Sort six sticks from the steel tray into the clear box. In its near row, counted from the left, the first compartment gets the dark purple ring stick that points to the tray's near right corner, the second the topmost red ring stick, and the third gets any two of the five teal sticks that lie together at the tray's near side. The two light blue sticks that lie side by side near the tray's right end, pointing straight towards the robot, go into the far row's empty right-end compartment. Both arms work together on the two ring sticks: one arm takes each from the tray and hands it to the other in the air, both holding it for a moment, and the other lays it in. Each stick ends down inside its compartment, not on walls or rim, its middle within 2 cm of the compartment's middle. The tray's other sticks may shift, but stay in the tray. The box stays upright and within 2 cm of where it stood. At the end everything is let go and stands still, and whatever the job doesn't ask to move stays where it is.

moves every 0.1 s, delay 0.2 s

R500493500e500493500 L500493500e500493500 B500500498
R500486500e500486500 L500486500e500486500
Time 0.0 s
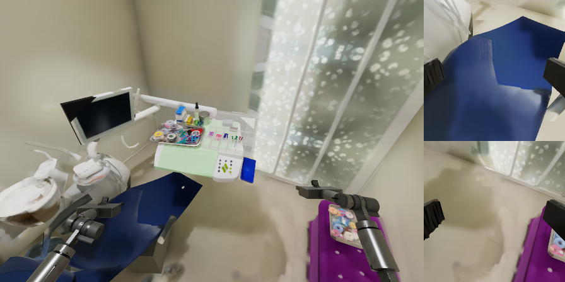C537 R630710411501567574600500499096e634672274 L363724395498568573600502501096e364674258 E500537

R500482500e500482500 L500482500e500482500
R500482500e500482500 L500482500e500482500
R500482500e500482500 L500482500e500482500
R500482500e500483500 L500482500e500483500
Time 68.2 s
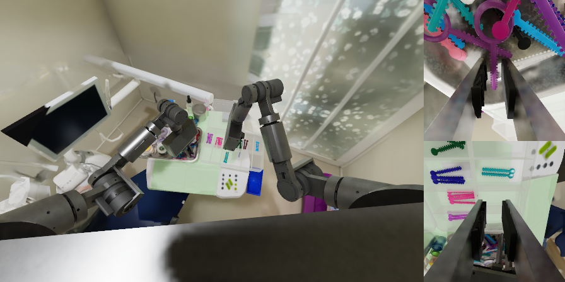C558 R513674356483599504480500402015e562642297 L471701356522596485558500581013e412640301 E495558

L500500500500500500495
L500501500500500500495
hold
hold
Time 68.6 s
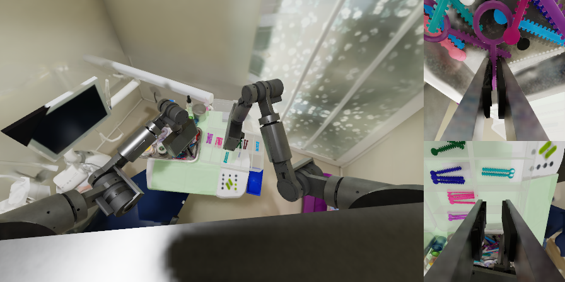C558 R513674356483599504480500402015e562642297 L471701356521597485558500581005e412640301 E495558

hold
L500500500500500500508
hold
hold
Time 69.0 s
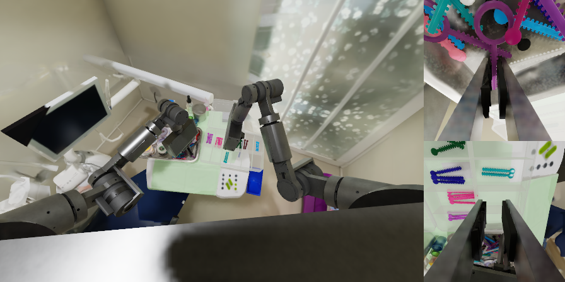C558 R513674356483599504480500402015e562642297 L471701356521597485558500581005e412640301 E495558

hold
R499500500 L500498500498500497500
R497500501 L500496500496500495500
R494500501 L499496501496500494500
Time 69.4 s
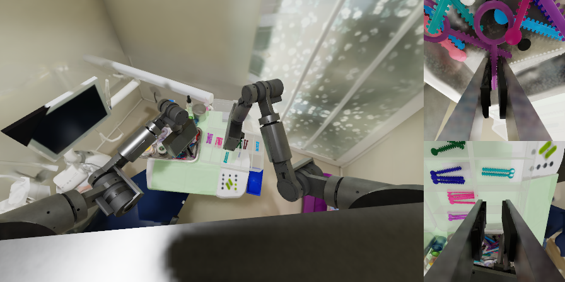C558 R513674356483599503480500402015e562642297 L471701356522596484558500581005e412640301 E495558

R493500501500499500500e505501509 L499496501496500494500
R492500501500498501500e506501512 L499496501495500494500
R492500503500498500500 L500495501495500493500e486499509
R489500502500498500500 L507493495497500494500e490501504
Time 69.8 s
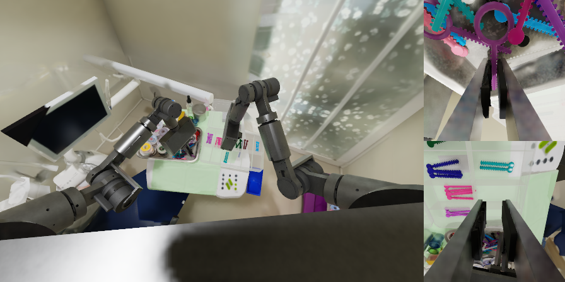C558 R510674356482598503482500402015e562642299 L471699356531592477558501581005e410640303 E495558

R487500502500498500500 L513491490498499497500
R485500502500497501500e500496510 L514487490501496503500
R484499502500497501500e501496512 L510483493505494508500
R485499503501497500500 L506482497507492510500
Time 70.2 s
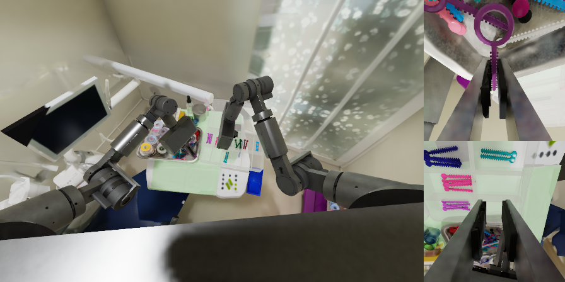C558 R504673357481598502486499401015e561640302 L475694353535591476556501583005e409640304 E495558

R483499503 L502481501507490512500e507496500
R482499502500497501500 L501485503504491507500e501496504
R482499502500496501500 L500490505502491502500
R483499503500497500500e498491513 L500492505501490501500
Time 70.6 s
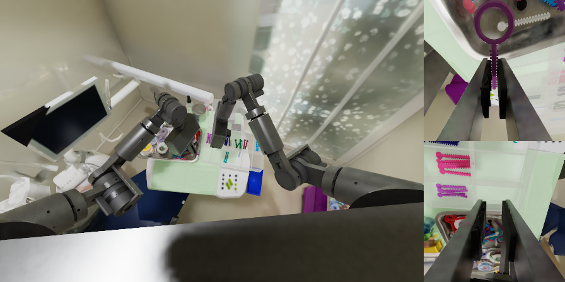C558 R498673358481598502489500401015e560637305 L477687353525596487546501589005e413639302 E495558

R483499502500497500500e499491514 L501493505500490500500
R486499504 L500493505500490500500e494499505
R487499502500498501500 L500492506500490500500e492499507
R488499501 L499492508500490500500
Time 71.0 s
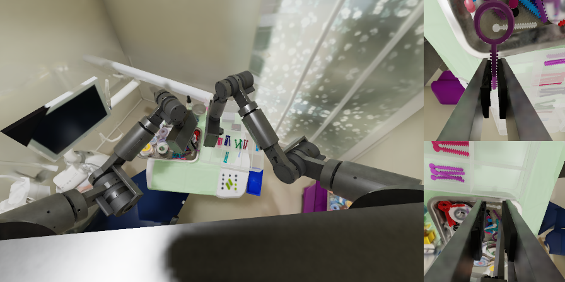C558 R491673359481598501493500400015e558633309 L477684355525597492531500595005e413639302 E495558

R489500502500498500500 L500492507500490500500
R491500502e501494510 L500492506500490500500
R493499501500498500500e502496510 L500492506500490500500
R496500502 L500492506500490500500e494498506
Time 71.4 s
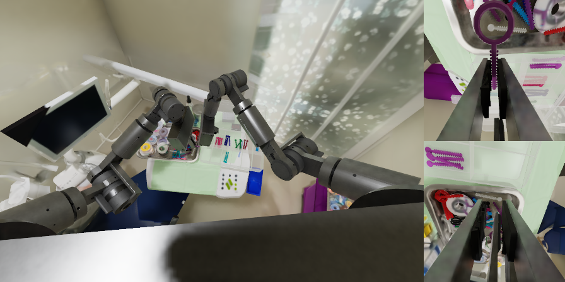C558 R485673359479598500496500400015e556630311 L477680358526597496514500599005e411638304 E495558

R495500501 L500493506500490500500e493498507
R497500500 L498496505500495500500
hold
hold
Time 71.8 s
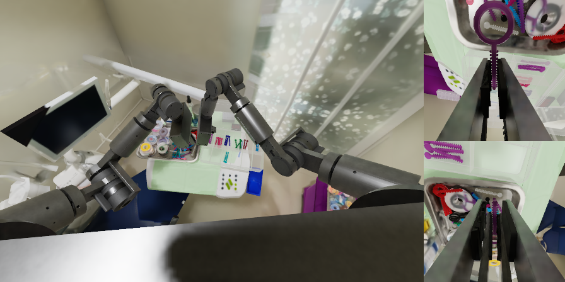C558 R484673360480598500497500400015e556629313 L477677360526597499502500600005e411638305 E495558

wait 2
R499503500500499500500
R498507501
R497511501500499500500
R497513500500498500500
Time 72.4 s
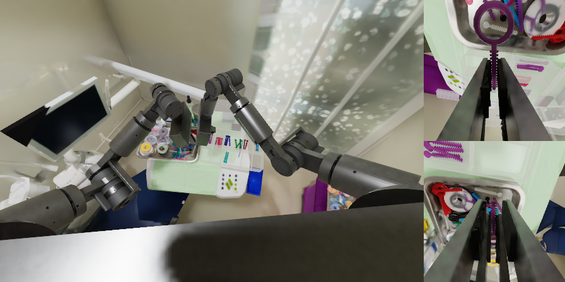C558 R483673360480598500498500400015e556629313 L477677360526596499502500600005e411637305 E495558

R498510500
R499508500
R499504500e505503504
Re505502505
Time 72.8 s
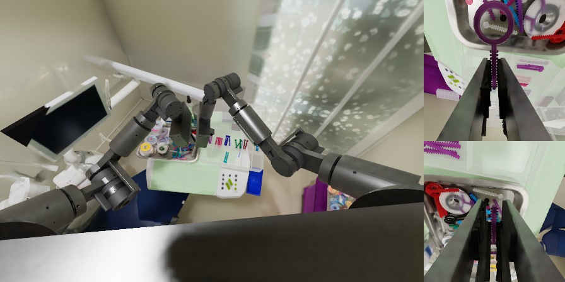C558 R482678360480598500499500400015e557629313 L477677360526596499502500600005e411637306 E495558

hold
hold
hold
R500501500500500500495
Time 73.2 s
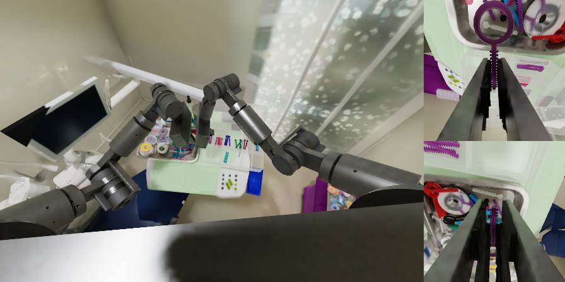C558 R482678360480598500500500400015e557629314 L477677360526596499502500600005e411637306 E495558

R500501500500500500495
R500500500500500500495
R500500500500500500495
R500500500500500500495
R500500500500500500495
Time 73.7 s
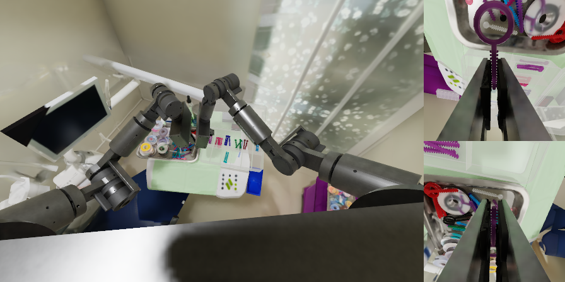C558 R482678360480598500500500400006e557629314 L477677360526596499502501600005e411637306 E495558

R500500500500500500495
R500501500500500500495
R500501500500500500495
R500500500500500500508
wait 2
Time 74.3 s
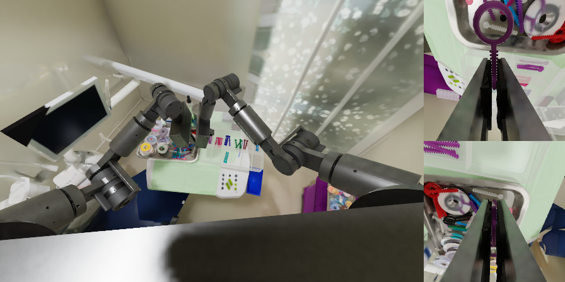C558 R482678360480598500499500400005e557629314 L477677360526596499502501600005e411637306 E495558

hold
L500501500500500500514
L500501500500500500510
hold
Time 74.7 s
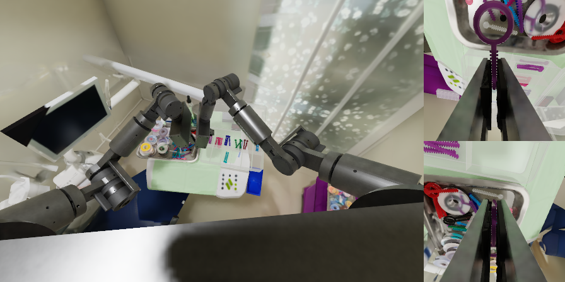C558 R482678360480598500499500400005e557629314 L477677360526596499502501600010e411637306 E495558

hold
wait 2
L495494500
L490487500
R502502500501495500500 L480490510501502501500
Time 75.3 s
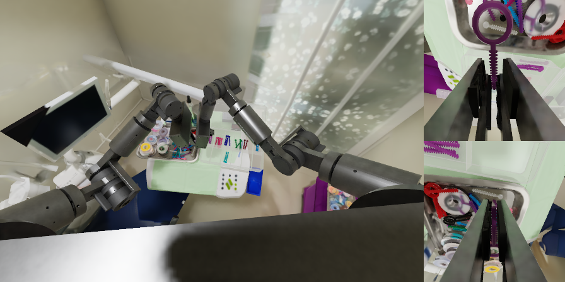C558 R482678360480598500499500400005e558629314 L476676360526596499502501600016e410637306 E495558

R503503501501490499500 L471496520501505503500
R503503502501489498500 L466502526500506504500
R503503502502489498500 L464505528500507503500
R503503502502489498500 L465505528501507503500
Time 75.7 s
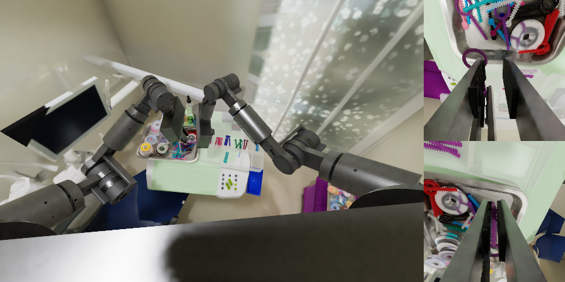C558 R483679361481598499512501401005e558629315 L465674367523597498509500600016e404635311 E495558

R503503502501488498500 L466505527501506504500
R503503502501488498500e504498509 L475504520500504503500
R503503502502489499500e505499508 L483502514500503502500
R504503503502488498500 L491501507
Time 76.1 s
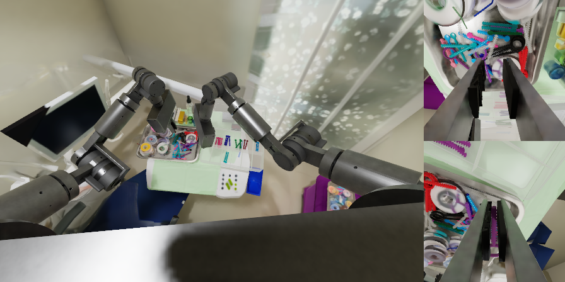C558 R484680361484599498530503404005e558628318 L451676378518598496518500598016e398631318 E495558

R504503502502488498500 L498500502
R503503502502489498500
R504504502501488498500
R504503502501488498500
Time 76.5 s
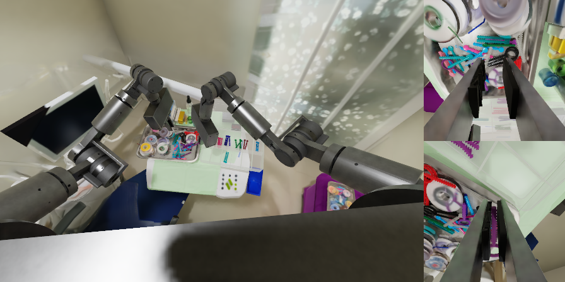C558 R486682362487599498546504411005e559627320 L449676379517599496520500598016e397630319 E495558

R503503502502489498500
R503503501502488499500
R503503501501488499500
R503503502501489498500
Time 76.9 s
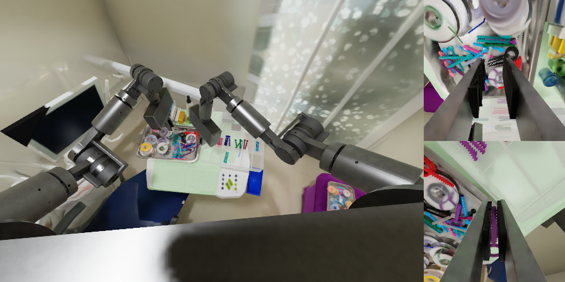C558 R487683362490599498560505420005e560626321 L449676379517599496520500598016e397630319 E495558

R503502502502488498500
R503502502502488498500
R503503502502489498500
R503503502502488498500
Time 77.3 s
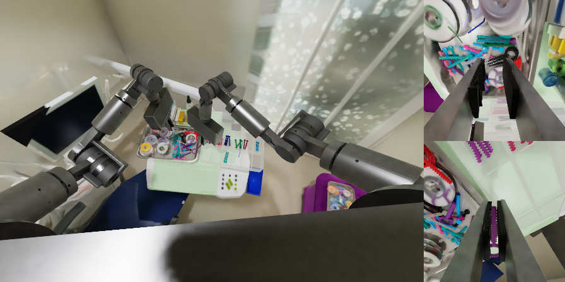C558 R488684363493600499576504435005e560625323 L449676379517599496520500598016e397630319 E495558

R503503501501488498500
R503503502501489498500
R503503502502488498500
R503503501502488498500
